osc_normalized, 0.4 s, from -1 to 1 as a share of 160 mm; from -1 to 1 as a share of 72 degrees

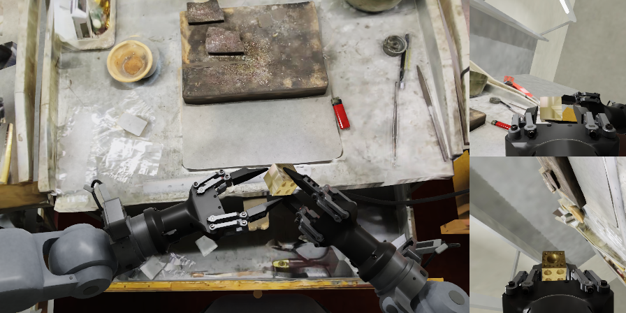R 331 -39 168, 70 72 4, -42 45 -79, 36. L 319 -17 182, 36 -93 -5, -89 -36 27, 58. Camera 142 -3 851, 32 5 -95, -2 -100 -6

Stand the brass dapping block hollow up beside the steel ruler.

[0.043, 0.010, -0.046, -0.382, -0.243, 0.049, 1.00, -0.186, 0.182, -0.296, 0.041, 0.244, 0.064, -0.28]
